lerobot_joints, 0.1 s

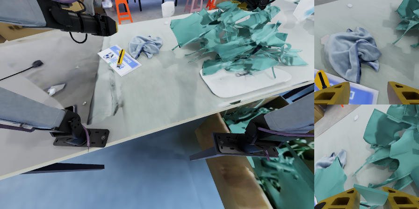R joints -3 92 83 -24 -19 18, 476 -283 279, 82 28 -51, 4 -90 -43, 22. L joints -1 83 55 1 31 4, 421 221 217, 76 -52 -40, -49 -85 16, 37. Camera -87 1 415, 52 4 -85, 4 -100 -2
{"right_j1.pos": -3.1, "right_j2.pos": 91.6, "right_j3.pos": 83.0, "right_j4.pos": -23.6, "right_j5.pos": -19.0, "right_j6.pos": 18.0, "right_grip.pos": 24, "left_j1.pos": -0.8, "left_j2.pos": 82.5, "left_j3.pos": 54.5, "left_j4.pos": 0.5, "left_j5.pos": 30.6, "left_j6.pos": 4.4, "left_grip.pos": 40}

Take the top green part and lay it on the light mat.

{"right_j1.pos": 1.9, "right_j2.pos": 88.0, "right_j3.pos": 79.2, "right_j4.pos": -23.9, "right_j5.pos": -17.8, "right_j6.pos": 20.0, "right_grip.pos": 0, "left_j1.pos": -6.6, "left_j2.pos": 82.4, "left_j3.pos": 56.4, "left_j4.pos": -0.2, "left_j5.pos": 32.2, "left_j6.pos": 4.9, "left_grip.pos": 39}
